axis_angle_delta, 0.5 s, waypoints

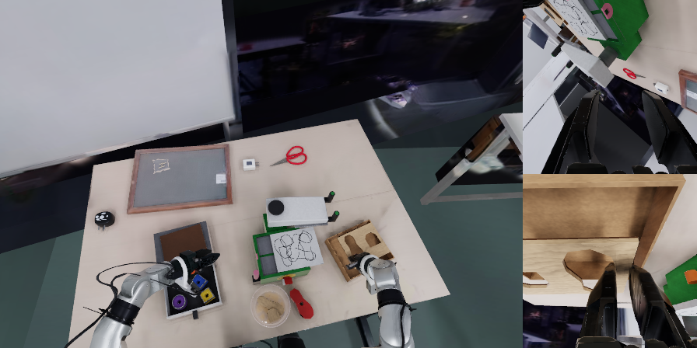R 339 -297 70, 44 23 -87, -44 90 1, 13. L 310 136 185, 51 -70 -51, 36 71 -61, 37. Camera 73 -4 1067, 50 1 -87, 3 -100 1

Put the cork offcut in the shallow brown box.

right position: -0.1 -0.2 -0.1; rotation: 0.28 0.24 -0.93 0.5; gripper: 0.0
left position: -0.1 -0.1 0.0; rotation: 0.08 -0.97 -0.23 0.3; gripper: 3.6
